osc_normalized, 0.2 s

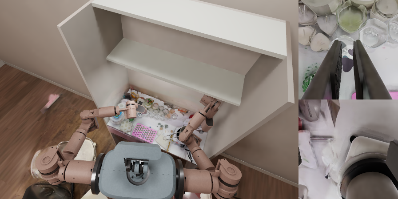R 422 -420 131, 0 1 -100, -100 2 0, 82. L 544 56 109, 38 -14 -92, -34 -94 0, 10. Camera -103 -38 1274, 54 2 -84, 7 -100 2

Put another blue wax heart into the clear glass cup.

[0.000, 0.000, 0.000, 0.000, 0.000, 0.000, -1.00, 0.030, -0.012, -0.061, 0.000, 0.000, 0.000, 0.87]
